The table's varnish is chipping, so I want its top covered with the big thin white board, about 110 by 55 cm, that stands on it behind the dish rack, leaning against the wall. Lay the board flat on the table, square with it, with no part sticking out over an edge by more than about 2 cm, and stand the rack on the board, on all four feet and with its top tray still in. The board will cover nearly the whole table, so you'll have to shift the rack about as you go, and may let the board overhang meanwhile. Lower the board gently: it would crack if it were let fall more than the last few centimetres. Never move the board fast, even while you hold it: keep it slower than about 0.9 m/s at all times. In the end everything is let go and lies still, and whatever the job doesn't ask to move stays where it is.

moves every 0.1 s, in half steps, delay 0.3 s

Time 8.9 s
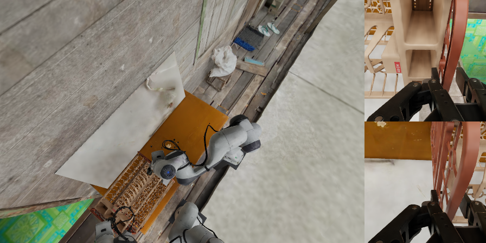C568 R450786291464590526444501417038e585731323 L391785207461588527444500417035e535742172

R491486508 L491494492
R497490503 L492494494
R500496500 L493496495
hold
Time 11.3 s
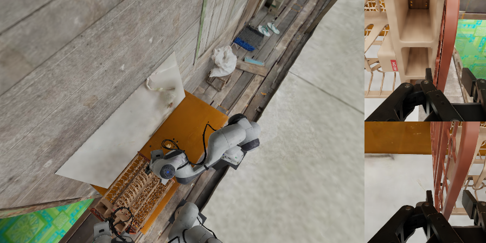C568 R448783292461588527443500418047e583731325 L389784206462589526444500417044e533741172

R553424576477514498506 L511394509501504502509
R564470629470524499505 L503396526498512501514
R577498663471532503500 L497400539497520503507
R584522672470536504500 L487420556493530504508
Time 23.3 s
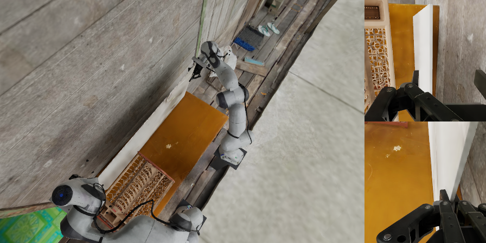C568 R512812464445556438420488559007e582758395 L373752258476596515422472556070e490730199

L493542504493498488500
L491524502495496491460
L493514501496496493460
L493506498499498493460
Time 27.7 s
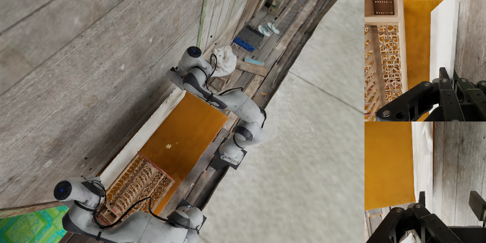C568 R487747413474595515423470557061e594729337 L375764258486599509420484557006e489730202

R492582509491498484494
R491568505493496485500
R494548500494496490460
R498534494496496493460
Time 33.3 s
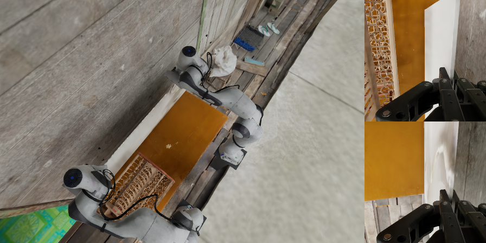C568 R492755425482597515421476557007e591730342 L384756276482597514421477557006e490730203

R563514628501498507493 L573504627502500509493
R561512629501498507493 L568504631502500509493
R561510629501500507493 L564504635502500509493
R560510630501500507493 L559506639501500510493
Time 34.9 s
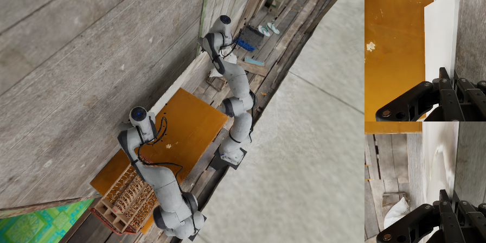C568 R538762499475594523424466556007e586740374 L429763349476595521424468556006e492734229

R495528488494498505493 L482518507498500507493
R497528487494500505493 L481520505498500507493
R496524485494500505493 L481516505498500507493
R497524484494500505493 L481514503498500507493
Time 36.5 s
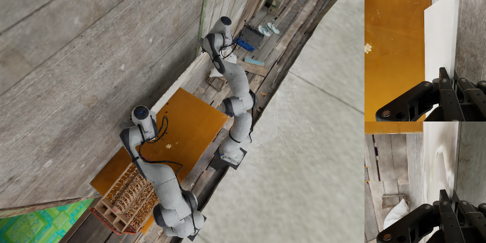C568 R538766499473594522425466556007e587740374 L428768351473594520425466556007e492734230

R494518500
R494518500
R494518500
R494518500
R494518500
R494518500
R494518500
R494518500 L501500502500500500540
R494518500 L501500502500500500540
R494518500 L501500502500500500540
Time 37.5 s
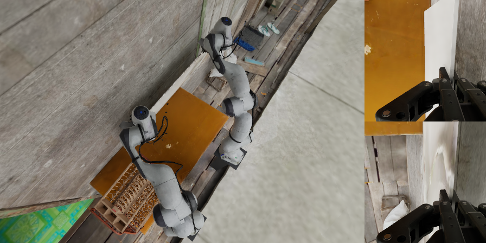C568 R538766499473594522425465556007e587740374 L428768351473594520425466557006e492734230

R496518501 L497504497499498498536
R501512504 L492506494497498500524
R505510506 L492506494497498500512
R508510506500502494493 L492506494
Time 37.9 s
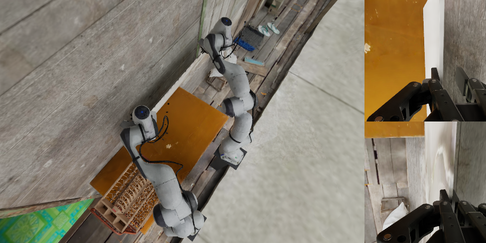C568 R537766498471594520425465556007e587740373 L429767352473594521425466557035e492734230

R508510506500502494493 L492504494
R508510506500502494493 L495502494
R508510506500502494493 L498500494
R508510506500502494493 L502500496
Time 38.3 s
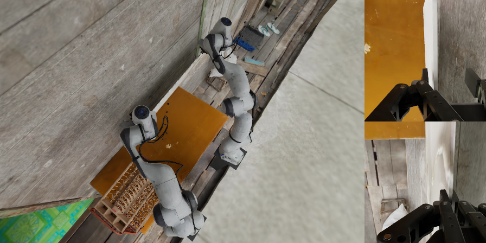C568 R537767498471594520425465556007e587740373 L428768352473594521425466557053e492734230

R508508506500502494493 L502500496
R508508506500502494493
R517498504498500491493 L506480495
R527490501495500488493 L511462491
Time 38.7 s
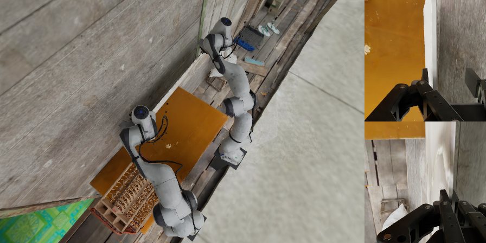C568 R537767498471594520425465556007e587740373 L428768352473594520425466557053e491734231

R536492493496500493493 L520436486
R541494489500500497493 L526420484500500500500
R544494487503502500493 L526418484
R560502475507500505493 L518434462504492499500
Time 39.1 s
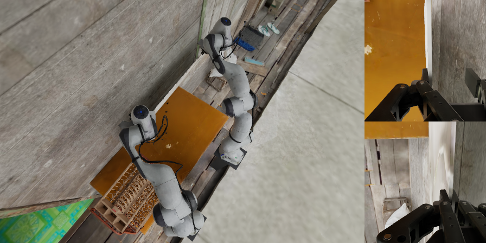C568 R538767497473594519424467556007e587739373 L428765351473594519424467556053e491734231

R571508466511500509493 L509454443509484498500
R578510463512500511493 L505468428509480495500
R588516455514500514493 L497484406510476494500
R594522450514500517493 L493498389510472494500
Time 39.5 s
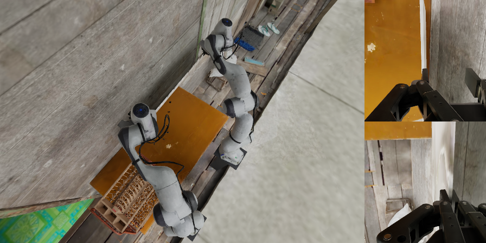C568 R540769495473594518424467556007e588738370 L431754347473594520423467554053e492734230

R598526446515500518493 L493512380513470494500
R580516456513502515493 L498516405510478497500
R579518457514502517493 L500520406512478498504
R576518457514502520493 L498522405513476500500
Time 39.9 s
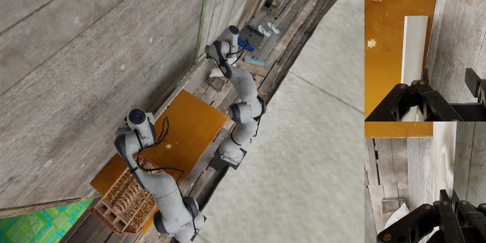C568 R549773490468592523426461554007e594732359 L429749337473594520415467542053e493732222

R578520456515502521493 L493522399514474498500
R564510464513502518493 L497520416513480500500
R564514462513502518493 L496518412513480500500
R564514462514502520493 L498518408514476501500
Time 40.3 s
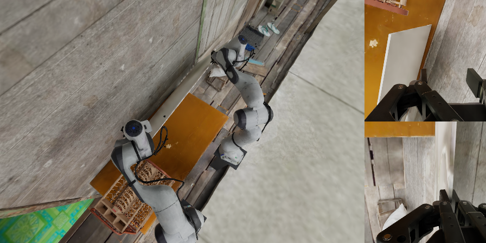C568 R558779484463589527428454552007e600730347 L427750325474594521409469528056e496729210

R569520458515502521493 L494520400514472501500
R557510465514502517493 L499518418513480503500
R557512462514502517493 L499518415514480501500
R557512462515502518493 L498520410514478501500
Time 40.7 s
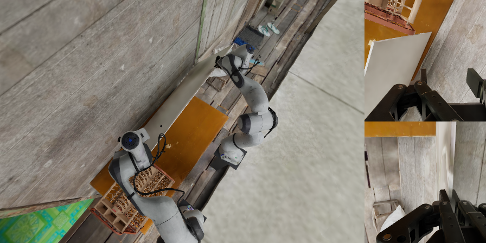C568 R566785479457585530431447550007e605729339 L425751313474594522406470515057e498729200

R560518460518502521492 L494522400516472500500
R548506467515502518492 L498520420513480503500
R549508464517502520492 L499518418513480503505
R549510464517502520492 L498520413514476501505
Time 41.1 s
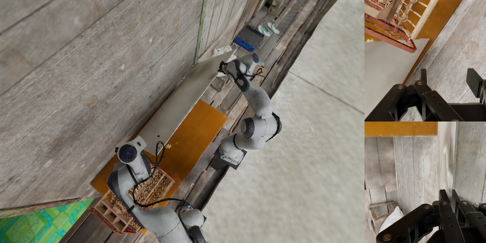C568 R573792474452581534435441548008e608729332 L423752301473594523404472502057e502730191

R553514463519502523492 L495520405517472501505
R541502471517502520492 L498518423514480504500
R541504471517502520492 L500518419514480504500
R541504471518502521492 L499520415513476503500
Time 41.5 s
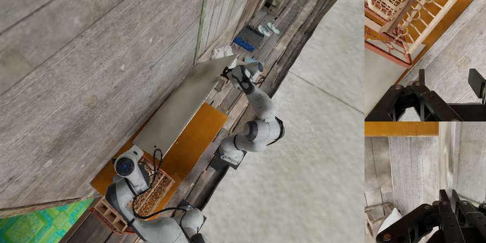C568 R580801469447576537438435545008e612730327 L421753290473593524404475488061e506731182

R544510468519500523492 L495522405514472501500
R535496476518500521492 L499520425513478503500
R533498477520500520491 L500520422513478503500
R533500480522502523491 L500520419514476504500
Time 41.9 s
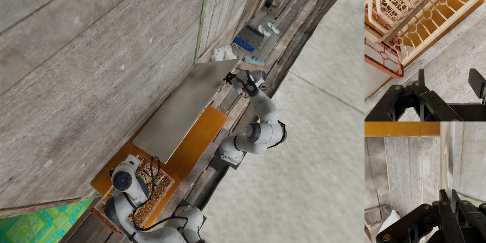C568 R587809464443572540443430543009e615731324 L418753278471593525406478474062e510734175

R536508478523502525491 L497522409515472503500
R527494485521502522491 L501520426511480504500
R527494485521502522491 L501520423513478503505
R527498488524502522491 L498520420513476503505
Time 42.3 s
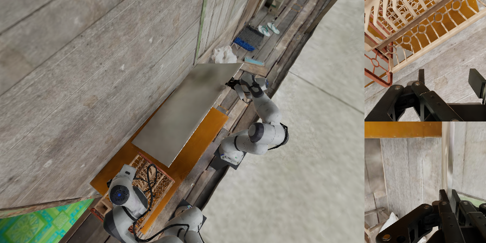C568 R593818459439567542447425540009e618732322 L416754266470592526410482461062e515737170

R531508487526502525491 L497522409513472503505
R525496495524502522491 L500520429511480504500
R524500498522502523491 L504520426511478504500
R525504502522502523491 L502520422513476503500
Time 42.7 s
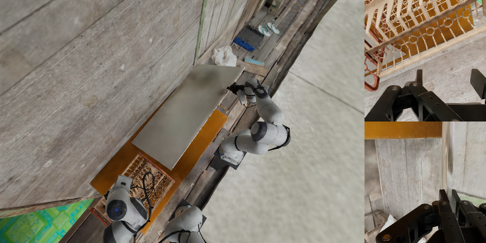C568 R598827455435561545452421537009e622733322 L414755255469591527415486449066e520740166

R528516502523500525491 L501522411513472503500
R525506508520502520492 L503522429510478502500
R527516511518502519492 L504522426510478502500
R528524515520502517493 L502524425510478502500
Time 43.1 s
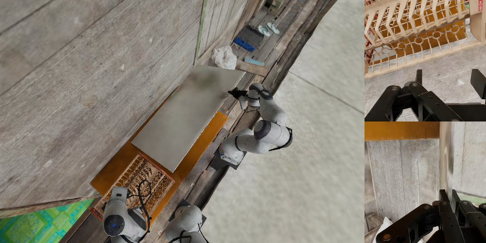C568 R601835450430553549458415532008e626734324 L412755243468591527422491438067e525743163

R533538514521502519493 L498526413511474501500
R530526520517502514493 L502524433508480504500
R529518528516502510493 L499528433508484504500
R528508534514502507493 L503526461504492505500
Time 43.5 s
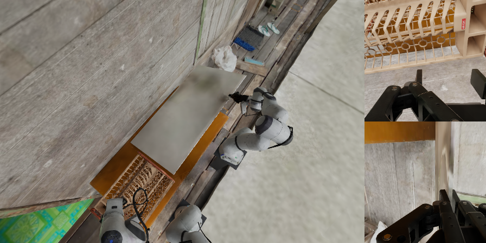C568 R604843447426543551466410527007e628734330 L409756232466590528430496428067e529745161

R531522531515502508493e575534533 L494530453504490505500
R536538527519502510493e642566498 L485534442504490505500
R532524528517504511493 L490530451504492505500
R535536526521504519493 L480534449504496507500
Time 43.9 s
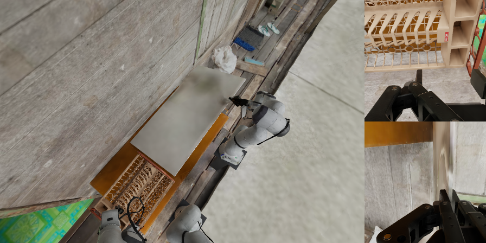C568 R606851444423537553472407524007e627734343 L407758221465590528437499423067e532747161

R536546524522506523492 L473538447502500509500
R538560523523506525492 L465544440501502510500
R533544527522506523492 L474538457501504510500
R533550530522506523492e645634480 L478534464501506510500
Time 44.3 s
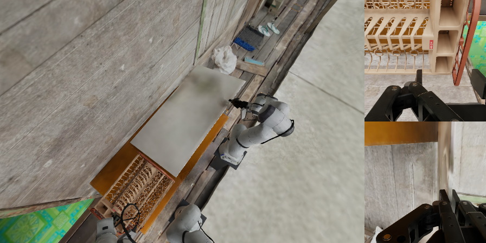C568 R608859443422535553473406521008e638739344 L403762212466590527442502419067e532748160

R531556531522504523492 L478532471498506510500
R530558532521504522493 L479530476498506510500
R530568532524504522493 L486524486498506510500
R528572534522506520493 L493518498496506508500
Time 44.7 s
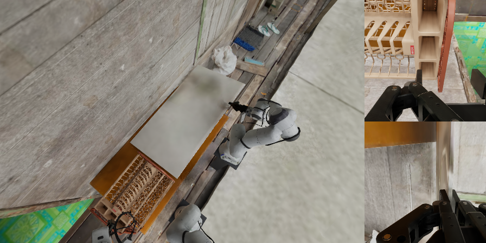C568 R610869442420526555480403517008e657753343 L398766204465589528443503418067e531748158

R528554534520506517493 L497512505496506508500
R525548533519506516493 L499510508495506509500
R526538531516506516493e548606491 L499510508495506509500
R526532528516506516493e539592491 L499510508495506509500
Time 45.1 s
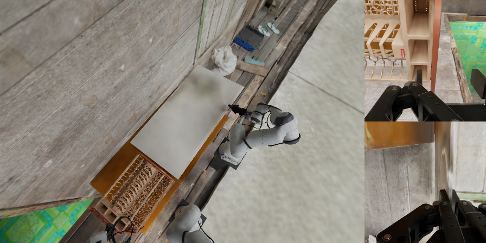C568 R611881441418516555488401511007e670768343 L396768200465589528443504418067e531749158

R525526526516506513493 L502508509498506507500
R526520525515506511493 L506504508498504504500
R525512523515506511493 L508500504
R525506523513506510493 L510498499
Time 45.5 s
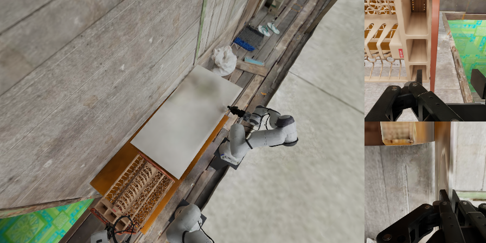C568 R611889442418510556493401508007e676781344 L395769201463589528442501419067e531749158

R525504523512506508493 L509496498
R524502522512506508493 L506498498
R525500521512506508493
R525498521512506508493
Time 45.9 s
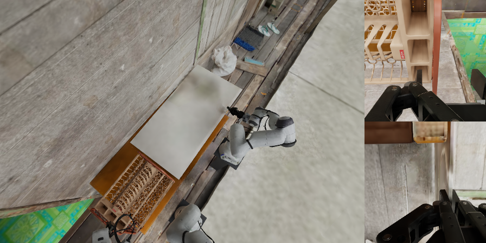C568 R611893443418507556496400506007e678788344 L396769202463589527441499420067e532749158

R524500519511506507493
R525500518509504505493
R525500518509504505493
R524500516508504504493
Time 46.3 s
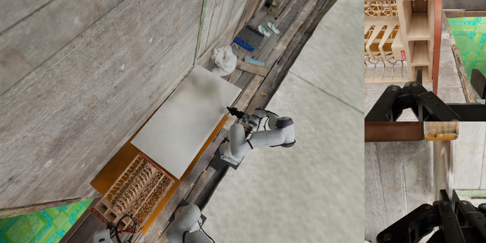C568 R611894443418504557498400505007e679791345 L397769202462588528440500420067e533750157

R524500516508504504493
R524500516508504504493
R524500516508506504493
R524500516507506502493
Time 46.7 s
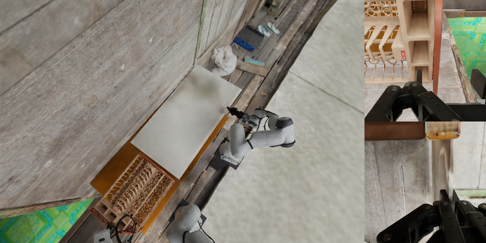C568 R611894443418503557499400504007e679792345 L397769202462588528440500420067e533750157

R522500513507506502493
R516500507506504500493
R515500503
R511500501
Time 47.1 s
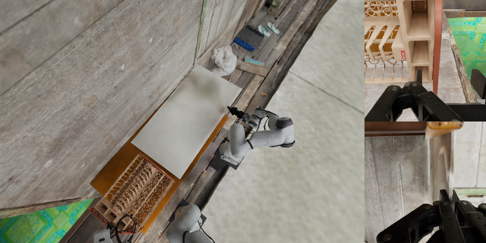C568 R612894445418501557500400502007e679793345 L397769202462588528440500420067e533750157

R510500499
R507500496
R506500498
R505502496
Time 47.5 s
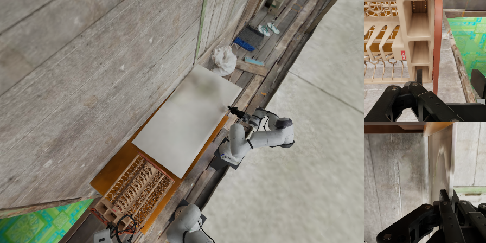C568 R613894446418499558501400500007e680794345 L397769202462588528440500420067e533750157

R503502497
hold
hold
R496502498
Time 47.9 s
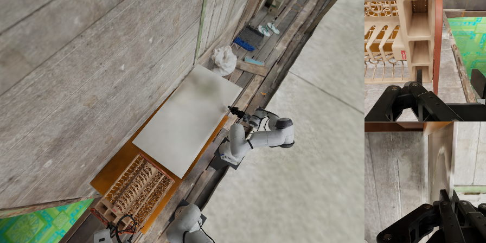C568 R614894446419499558501400500007e680794344 L397769202462588528440500420067e532750157

R496502498
R496502498
R496502498 L497498497
R496502498 L499496498
R496502498
R496502498
R496502498
R496502498
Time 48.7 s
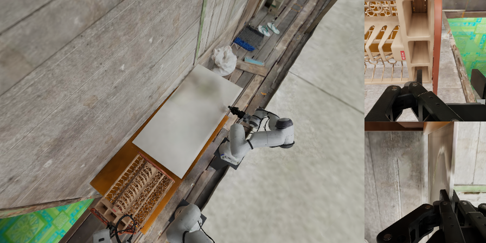C568 R615894446419499558501400499007e680794344 L396769202462588528440500420067e532750157

R496502498
R499500498499500498524
R500500500499500498524
R502500499499500498540
R500496497498498501536
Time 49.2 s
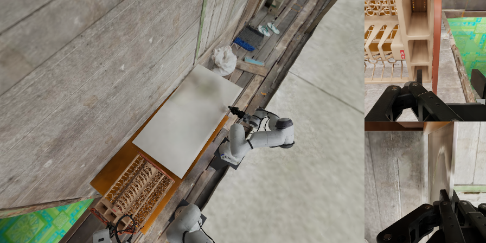C568 R615894446419499559500400500007e680794344 L396769202462588528440500420067e532750157

R499494496500498503523
R499492493500496503509
R515494480
R531496469
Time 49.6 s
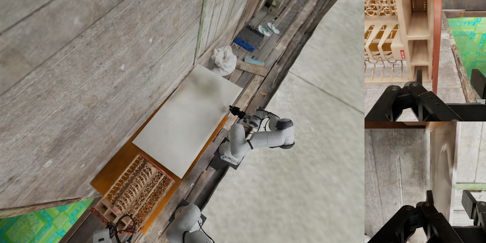C568 R616895446420501560499400500048e680794343 L396769202462588528440500420067e532750157

R549494456
R564488449498496504500
R559472453498496504500
R551456458498494504500e489452475
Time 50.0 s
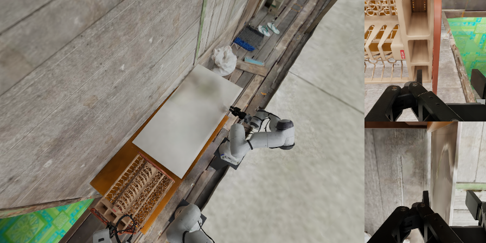C568 R619896443420501560498400500053e680794341 L396769202462588528440500420067e532750157

R530428470497490503500e482430479
R513408478494490502500
R492366491487488490500
R471332493476488478500
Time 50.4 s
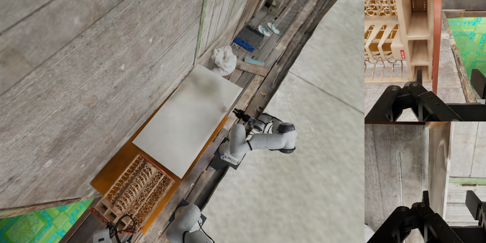C568 R628895438422499562499400498053e680793334 L396769202462588528440500420067e532750157

R440314491476484465500
R412318482477482457500e318224520
R376344468483476452500e286238531
R360374458490474451500
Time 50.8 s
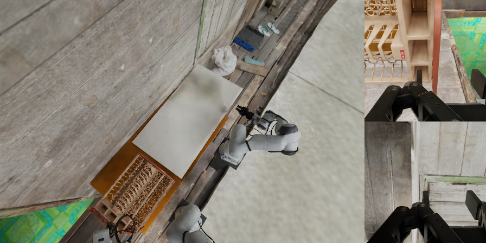C568 R631877440421500561497400497053e675780329 L396769202462588528441500420067e532750157

R390434456488480463500
R390444456494480465500
R385434463503478466500
R367400473514474464505e393466391
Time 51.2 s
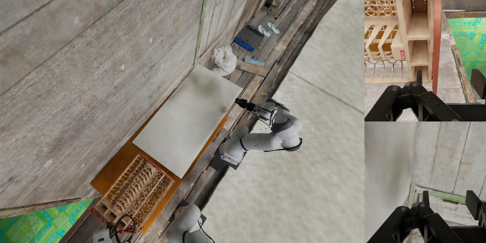C568 R617849440417518553475403494053e653749328 L396769202462589527441500420067e532750157

R344374477519470460505e429500341
R329352479524466457505e451526311
R319330477527464454500e469546299
R315314467531464453500e479562295
